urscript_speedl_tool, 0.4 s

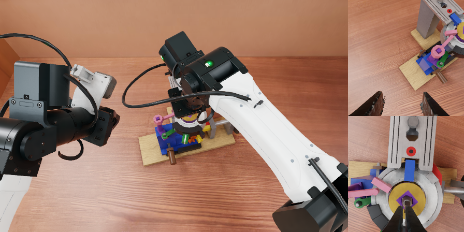R 5 518 324, -12 93 35, 95 1 30, 3. L -172 440 254, 23 79 58, 92 2 -39, 36. Camera 754, -5 87 49, 100 6 0

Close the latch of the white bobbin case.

speedl(in_tool([0.004, -0.001, 0.019, -0.07, -0.19, 0.09]), a=5) # right
rq_move(255) # right
speedl(in_tool([0.001, 0.000, 0.000, 0.00, 0.00, 0.00]), a=5) # left
rq_move(153) # left
